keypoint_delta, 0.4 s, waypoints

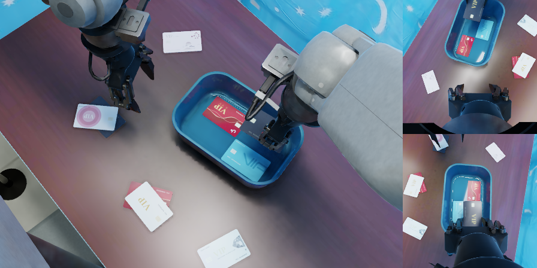R 127 735 308, -10 98 16, 56 -7 82, 53. L -108 745 388, 19 98 -2, -31 4 -95, 74. Camera 846, 0 93 38, 100 0 0

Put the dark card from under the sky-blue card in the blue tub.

R502502518506499511497500490 L399549497512498485479506514
